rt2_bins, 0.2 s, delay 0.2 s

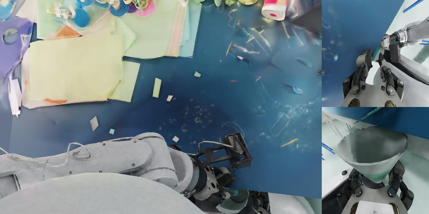R 84 -57 -114, 69 69 -21, 69 -72 -8, 80. L 98 -65 14, -18 -41 -89, -81 -44 37, 15. Camera 157 -200 861, 14 33 -93, 6 -94 -33

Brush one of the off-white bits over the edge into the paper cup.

0 128 128 128 128 128 128 90 135 135 136 128 128 138 223
